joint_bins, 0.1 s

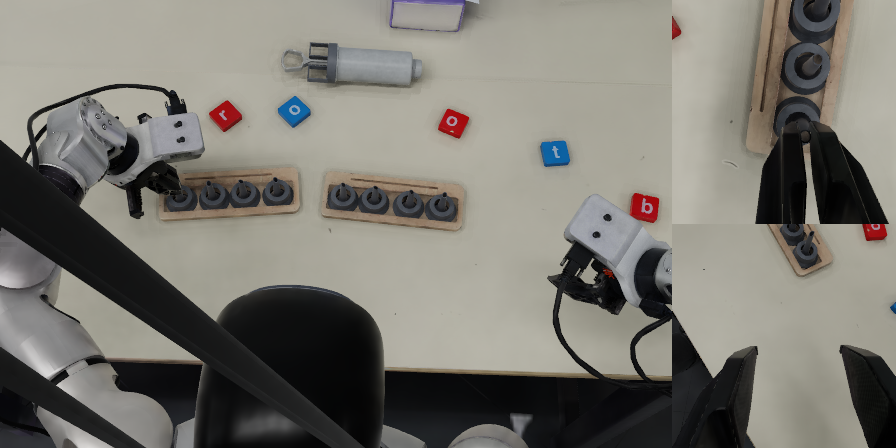R joints -119 -117 119 -13 54 15 55, 254 -249 154, 40 50 -77, 85 -51 11, 49. L joints -82 58 -91 40 -45 10 -64, 359 195 50, 10 -40 -91, -96 -28 2, 6. Camera -77 -31 955, 40 3 -91, 7 -100 0

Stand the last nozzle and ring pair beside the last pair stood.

128 128 128 128 128 128 128 154 127 128 128 127 129 129 129 0
